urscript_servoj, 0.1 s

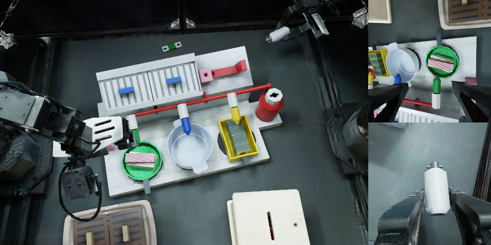R joints -85 9 30 52 62 -138, 319 -287 91, -7 68 -73, 92 32 21, 28. L joints -16 -20 30 10 60 66, -51 154 202, 4 -36 -93, -4 93 -36, 62. Camera -283 18 805, 42 0 -91, -5 -100 -2
servoj([-1.4834, 0.1620, 0.5310, 0.9050, 1.0899, -2.4011]) # right
rq_move(142) # right
servoj([-0.2862, -0.3417, 0.5239, 0.1731, 1.0421, 1.1557]) # left
rq_move(5) # left

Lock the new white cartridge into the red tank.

servoj([-1.3950, 0.0144, 0.5584, 0.7804, 1.0533, -2.3711]) # right
rq_move(255) # right
